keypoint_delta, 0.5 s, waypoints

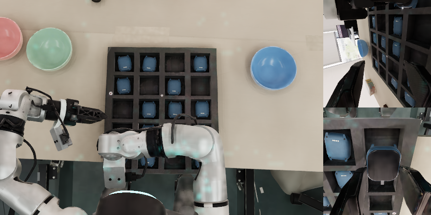R -106 905 87, 1 100 1, -100 1 2, 37. L -151 849 167, 88 48 -5, -47 88 6, 48. Camera 987, 0 97 22, 100 0 0

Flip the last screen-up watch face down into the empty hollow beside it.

R566475512398501501429468501 L499500501499504500503497499
